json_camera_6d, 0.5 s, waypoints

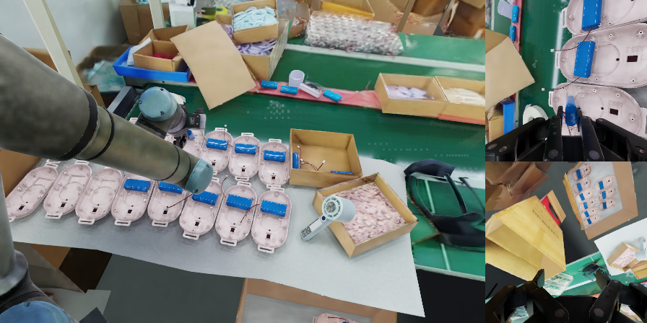R 415 280 186, 34 32 88, -73 -50 47, 87. L -182 -95 989, 3 11 99, -5 99 -10, 24. Camera 749, 1 -66 -75
{"right": {"position": [0.415, 0.280, 0.186], "rotation": [-0.593, 0.802, -0.064, -0.729, -0.502, 0.465], "gripper": 0.087}, "left": {"position": [-0.182, -0.095, 0.989], "rotation": [0.998, 0.049, -0.033, -0.053, 0.993, -0.104], "gripper": 0.024}}

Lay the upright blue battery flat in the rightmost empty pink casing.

{"right": {"position": [0.415, 0.280, 0.186], "rotation": [-0.593, 0.802, -0.064, -0.729, -0.502, 0.465], "gripper": 0.088}, "left": {"position": [-0.185, -0.041, 0.982], "rotation": [0.998, 0.049, -0.032, -0.052, 0.993, -0.105], "gripper": 0.032}}
